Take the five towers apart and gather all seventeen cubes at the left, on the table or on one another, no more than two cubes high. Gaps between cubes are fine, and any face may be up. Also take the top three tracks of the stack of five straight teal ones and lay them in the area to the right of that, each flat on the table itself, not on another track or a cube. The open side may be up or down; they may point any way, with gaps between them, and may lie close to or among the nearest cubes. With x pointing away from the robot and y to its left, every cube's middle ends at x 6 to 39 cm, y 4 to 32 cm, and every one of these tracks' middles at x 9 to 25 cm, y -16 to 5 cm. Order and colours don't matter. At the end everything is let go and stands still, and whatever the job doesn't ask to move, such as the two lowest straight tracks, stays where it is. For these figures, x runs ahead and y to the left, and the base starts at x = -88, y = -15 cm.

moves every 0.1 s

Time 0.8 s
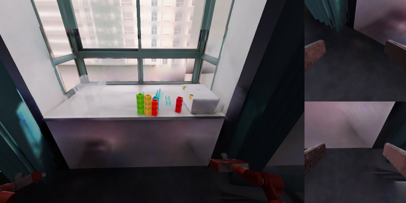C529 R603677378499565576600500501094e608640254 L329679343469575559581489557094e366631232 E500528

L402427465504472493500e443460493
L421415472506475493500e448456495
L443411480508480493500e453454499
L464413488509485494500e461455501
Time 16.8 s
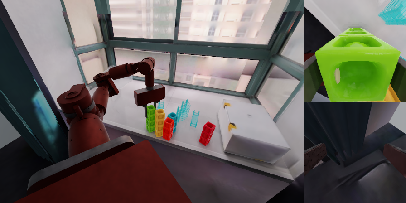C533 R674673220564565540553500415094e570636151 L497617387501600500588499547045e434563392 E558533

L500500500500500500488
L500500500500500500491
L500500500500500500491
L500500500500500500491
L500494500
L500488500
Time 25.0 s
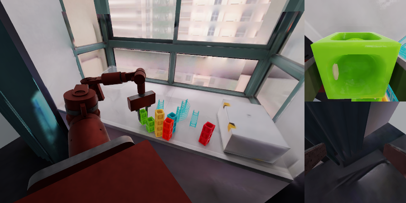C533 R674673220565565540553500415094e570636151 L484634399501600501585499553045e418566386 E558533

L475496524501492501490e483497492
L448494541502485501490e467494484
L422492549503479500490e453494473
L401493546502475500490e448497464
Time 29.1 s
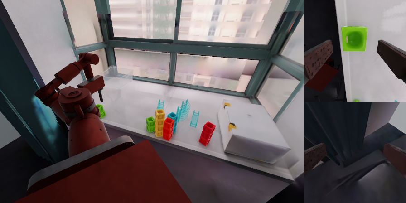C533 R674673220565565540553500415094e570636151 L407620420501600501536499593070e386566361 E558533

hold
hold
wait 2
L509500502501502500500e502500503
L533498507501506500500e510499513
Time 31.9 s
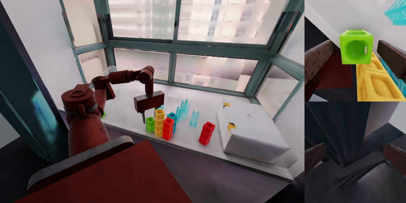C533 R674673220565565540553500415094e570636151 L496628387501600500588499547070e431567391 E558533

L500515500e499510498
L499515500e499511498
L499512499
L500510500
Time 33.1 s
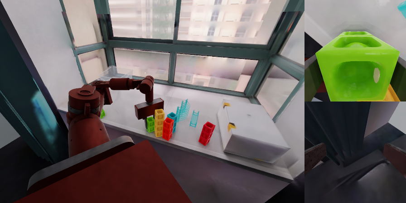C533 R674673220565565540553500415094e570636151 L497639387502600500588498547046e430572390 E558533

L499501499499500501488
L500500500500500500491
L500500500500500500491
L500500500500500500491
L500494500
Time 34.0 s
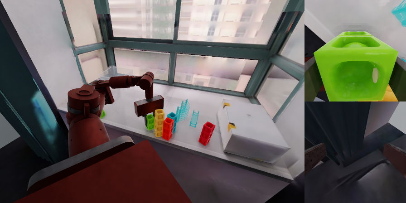C533 R674673220565565540553500415094e570636151 L496634387501600501588499547044e431572390 E558533

L501496500
hold
hold
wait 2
L494500510500497501490e495498499
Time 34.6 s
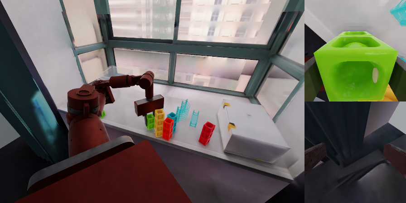C533 R674673220565565540553500415094e570636151 L496633388501600500588499547044e429571390 E558533

L478497535501490501490e481491496
L453494563502481502490e463485490
L426493579503474502490e451483483
L402494579502469500490e444487474
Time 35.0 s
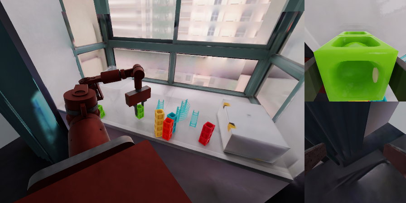C533 R674673220565565540553500415094e570636151 L472631414498600502571500571044e415566385 E558533

L387498565500468498490e445493468
L386504543499470497490e452500466
L403509521499476498490e463503470
L439508507499485498490e478504480
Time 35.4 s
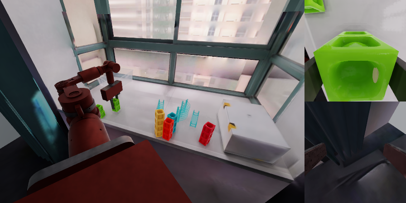C533 R674673220565565540553500415094e570636151 L429633430499600501538500592044e397565373 E558533

L477503501500494499490e492502492
L497500500
hold
hold
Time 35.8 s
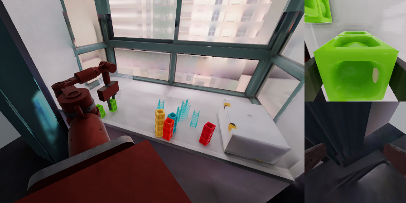C533 R674673220565565540553500415094e570636151 L426634430500600500536500593044e395566372 E558533

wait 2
L500506500
L500512500
L499511500
L499508500
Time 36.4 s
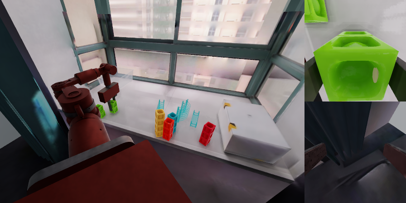C533 R674673220565565540553500415094e570636151 L427637431500600501536499593044e395566371 E558533

L500506500
L500504499500500500514
L500501499500500500513
L500500500499500500506
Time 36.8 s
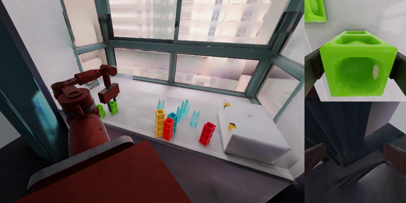C533 R674673220565565540553500415094e570636151 L427639431500600501536499593057e395565371 E558533

hold
hold
hold
L500494500
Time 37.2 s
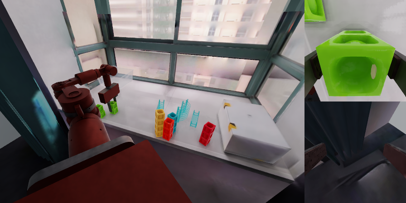C533 R674673220565565540553500415094e570636151 L427638431500600501536499593057e395565372 E558533

L500488500
L500486500
L500486500
L500486500
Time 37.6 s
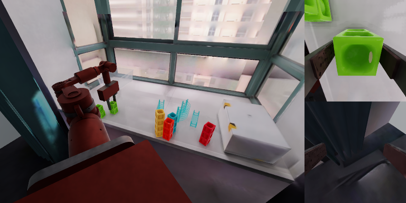C533 R674673220565565540553500415094e570636151 L427633430501600500536500593057e396566372 E558533

L500489500
L500489501
L500487501
L501486500
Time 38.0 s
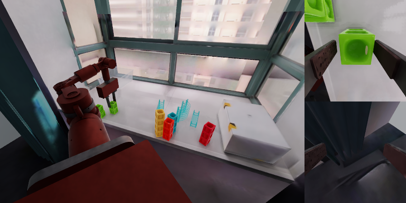C533 R674673220565565540553500415094e570636151 L427628430501600500536500593057e397566373 E558533

L501486500
L500486500
L500488500
L501488500500500500507
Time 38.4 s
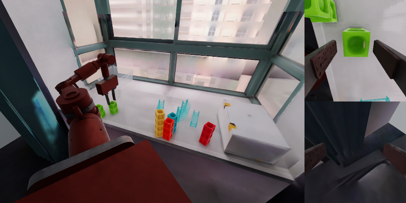C533 R674673220565565540553500415094e570636151 L427622430500600500536500593059e398566374 E558533

L501487500500500500507
L500492500
hold
hold
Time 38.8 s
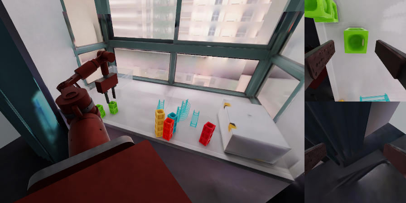C533 R674673220565565540553500415094e570636151 L427619430501600500536500593064e399566375 E558533

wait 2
L505500500500503500500e501500501
L520497499500510498500e506499505
L538493498500520497500e512499510
L555489494500529496500e519498515
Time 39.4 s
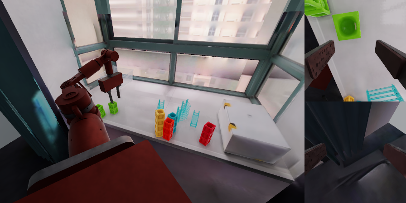C533 R674673220565565540553500415094e570636151 L438617430503600500555498584064e403566378 E558533

L568485489501537495500e525496518
L576482482501544495500e530494520
L580479473502549495500e535492521
L579477465502553496500e539490520
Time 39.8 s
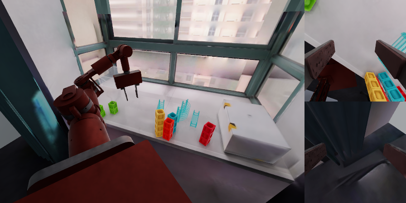C533 R674673220565565540553500415094e570636151 L470609421510599498595491530064e416563386 E558533

L573477457503556498500e542487519
L566475452504557498500e543485516
L556477449504556499500e543484513
L546479448504553500500e542483510
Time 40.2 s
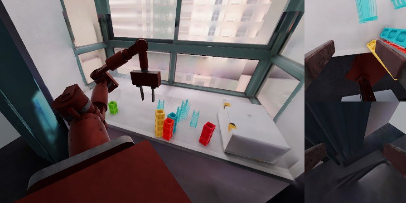C533 R674673220565565540553500415094e570636151 L496600400508600496586490449064e434557392 E558533

L536482450504550501500e540483507
L526485455505546502500e536483504
L518488462505540503500e531484502
L511491470503532503500e526487500
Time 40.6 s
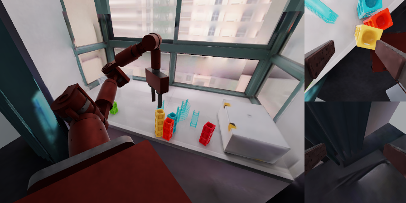C533 R674673220565565540553500415094e570636151 L506594382503600498538497407064e448551394 E558533

L507494478502523503500e519491500
L503497487502514502500e511494499
L501499495501505500500e504498500
hold
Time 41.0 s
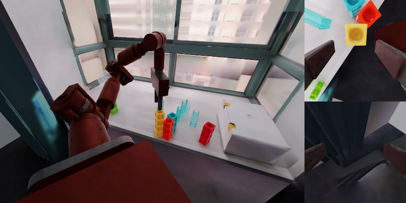C533 R674673220565565540553500415094e570636151 L508592377501600500521500402064e452548394 E558533

hold
hold
hold
L500506500500500500506
L500512500500500500506
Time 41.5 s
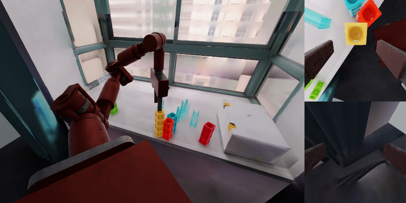C533 R674673220565565540553500415094e570636151 L507594377501600500521500402068e452549394 E558533

L500514500
L500514500
L500515500
L500509500
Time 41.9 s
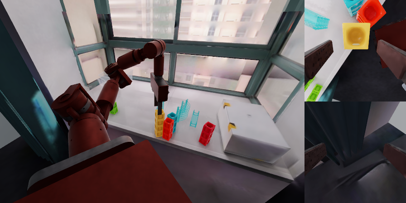C533 R674673220565565540553500415094e570636151 L507599377501600500521500402069e450552394 E558533

L500509500
L500512500
L500514500
L500515500e500513500
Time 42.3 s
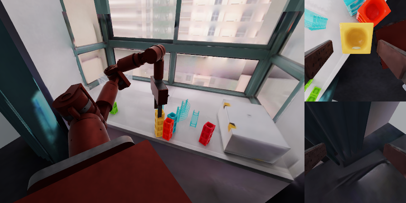C533 R674673220565565540553500415094e570636151 L508604377501600500521500402069e449554394 E558533

L500515500e500514500
L500515499
L500515500
L499512500
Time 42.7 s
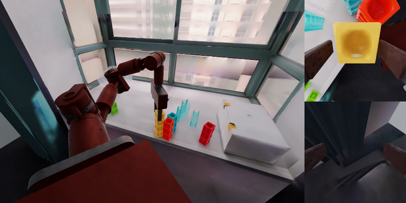C533 R674673220565565540553500415094e570636151 L508610377501600500521500402069e448559394 E558533

L499511500
L500513500
L500515500
L500511500e501511499
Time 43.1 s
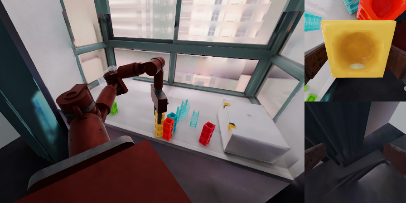C533 R674673220565565540553500415094e570636151 L508615377501600500521500402069e447561394 E558533

L500507500500500500490e502511500
L499507500500501501490
L499504500500500501470
L500501500500500500473
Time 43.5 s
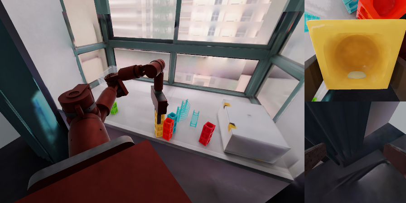C533 R674673220565565540553500415094e570636151 L508617377501600500520500402045e447563394 E558533

L500500500500500500488
L500500500500500500491
L500501500500500500491
L500501500500500500491
L497496501
L494492502
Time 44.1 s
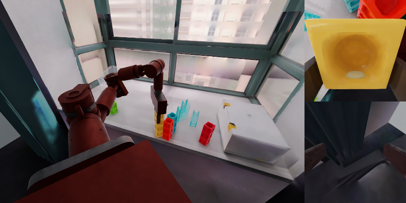C533 R674673220565565540553500415094e570636151 L507616377500600501521500402044e447563394 E558533

L495489502
L499487501
L501486500
L500486500
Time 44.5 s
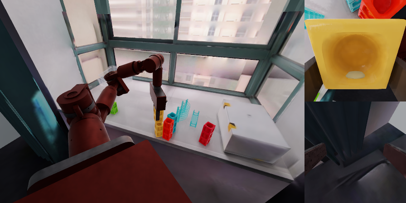C533 R674673220565565540553500415094e570636151 L506611378500600501521500402044e448561394 E558533

L500487500e506501500
L500487500e507502500
L500487499
L500487500
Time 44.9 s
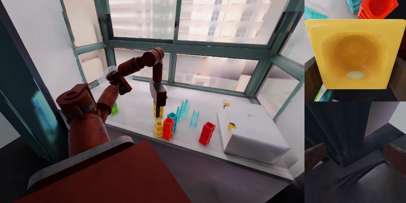C533 R674673220565565540553500415094e570636151 L506605378500600501521500402044e450560394 E558533

L501486500
L501487500
L500493500
hold
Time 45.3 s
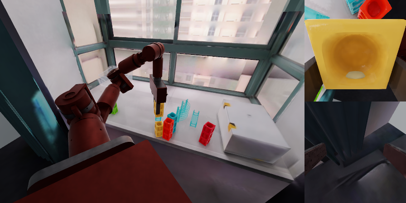C533 R674673220565565540553500415094e570636151 L506601378501600501521500402044e451559394 E558533

hold
hold
L500502504499498499490e496501500
L499505515497493499490e488503500
L496509531494486498490e478504499
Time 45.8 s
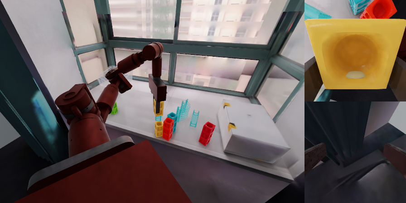C533 R674673220565565540553500415094e570636151 L506602382502600497527497404044e448559394 E558533

L489515548493480497490e468506497
L477522565494475497490e460507495
L459528578496471498490e456507492
L438534584498468499490e453508488
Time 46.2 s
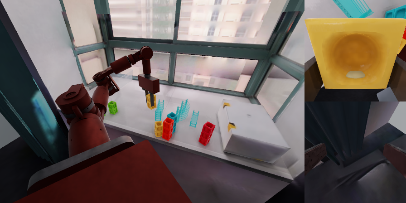C533 R674673220565565540553500415094e570636151 L493612411509599491561488421044e432562392 E558533

L416538583501468501490e453507485
L398538573503470504490e455506483
L390534557503473506490e461505482
L394528540503477506490e467504483
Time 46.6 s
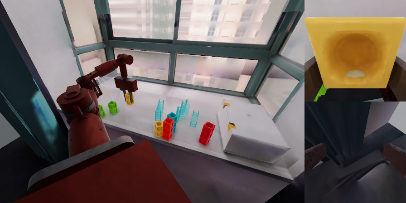C533 R674673220565565540553500415094e570636151 L451627440505600498588495453044e415564385 E558533

L413520523503483506490e475503486
L446511510502491504490e485501491
L479504503500497502490e495501497
L496501501
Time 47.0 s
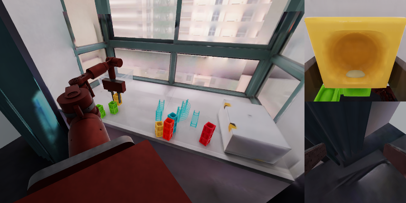C533 R674673220565565540553500415094e570636151 L432631444500600501593500464044e409565382 E558533

hold
hold
hold
L500506500
L500512500
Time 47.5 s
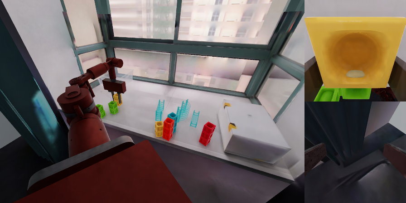C533 R674673220565565540553500415094e570636151 L432633444500600500593500464044e409565382 E558533

L500515500
L500514500
L500509499
L499506500
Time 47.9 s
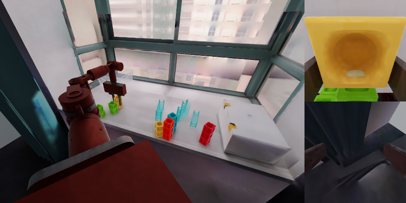C533 R674673220565565540553500415094e570636151 L432637444500600500593500464044e409565382 E558533

L500506500
L500504500500500500514
L500501500500500500513
L500500500500500500506
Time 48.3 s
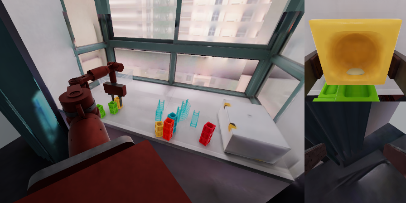C533 R674673220565565540553500415094e570636151 L432639444500600500593500464057e408565382 E558533

hold
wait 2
L500494500
L500488500
L500486500
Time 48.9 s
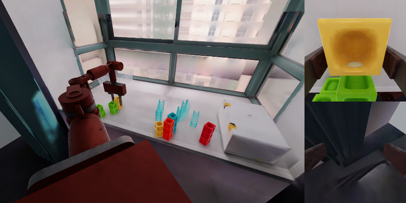C533 R674673220565565540553500415094e570636151 L432636444500600500593500464057e409565382 E558533

L500486500
L500486500
L500488500
L500488501
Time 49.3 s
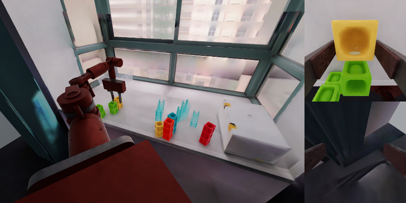C533 R674673220565565540553500415094e570636151 L432630444500600500593500464057e409565382 E558533

L501487501
L501486500
L500486500
L500486500
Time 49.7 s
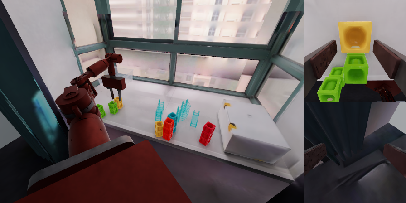C533 R674673220565565540553500415094e570636151 L432625444500600500593500464057e411564383 E558533

L501488500
L501488500500500500513
L500487500500500500513
L500492501501500499505
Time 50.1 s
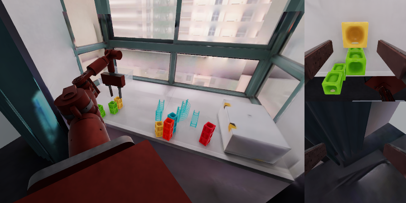C533 R674673220565565540553500415094e570636151 L432620444500600500593500464070e412564384 E558533

L500498501
hold
hold
hold
L505499500e503499502
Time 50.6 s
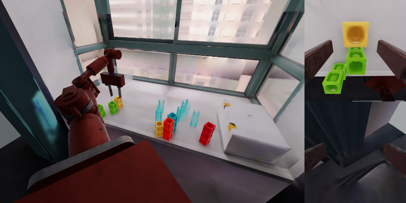C533 R674673220565565540553500415094e570636151 L432619444500600501593500464070e412564384 E558533

L516497500e506499504
L531494500501501499500e511498506
L546492498501502498500e514497508
L559490494501503498500e519495509
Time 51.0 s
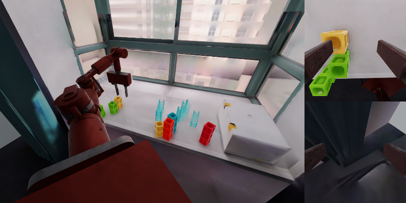C533 R674673220565565540553500415094e570636151 L447616444502600502593499463070e417563387 E558533

L568488488501504497500e522494510
L575487481501505497500e525494510
L579486472501505497500e529494511
L579487463500505498500e531493510
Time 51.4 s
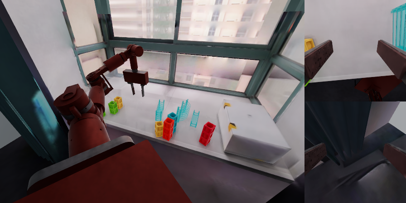C533 R674673220565565540553500415094e570636151 L479611434507600503591495458070e429560391 E558533

L575488455499505498500e533492509
L570489447499505499500e534492507
L562491441499505500500e535492506
L552494438499506501500e535492504
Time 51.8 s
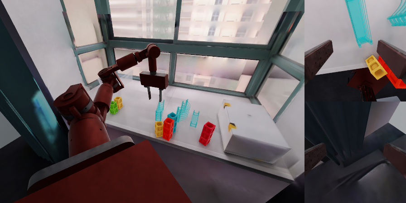C533 R674673220565565540553500415094e570636151 L507607411508600501588493453070e443557394 E558533

L542496437499506502500e534492502
L533497439500505502500e532492501
L524499443500504503500e530493499
L516500449500504503500e527494499
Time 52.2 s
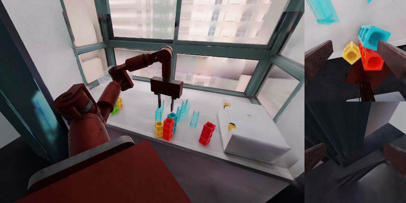C533 R674673220565565540553500415094e570636151 L520606386504600500585496447070e456554394 E558533

L510501457500503503500e523495498
L505502466500502503500e518496498
L502502475501502502500e513497498
L501501486e507499499
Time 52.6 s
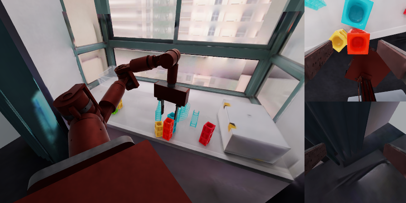C533 R674673220565565540553500415094e570636151 L522606373501600500583499445070e463552393 E558533

L500500495e503500500
hold
hold
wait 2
L500506500
